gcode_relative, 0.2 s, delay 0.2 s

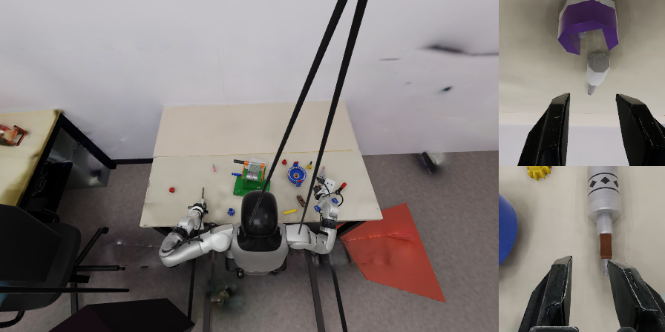R 291 -313 50, 74 -7 -67, -29 -93 -23, 25. L 201 286 44, 66 3 -75, -6 100 -1, 31. Camera -179 24 1119, 49 2 -87, 1 -100 -1

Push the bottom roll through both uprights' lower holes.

T1 G91 G1 X-0.4 Y-0.2 Z-0.3 A0.1 B0.1 C0.0 S23.2
T2 G91 G1 X0.3 Y0.1 Z0.5 A0.0 B0.0 C0.0 S29.8
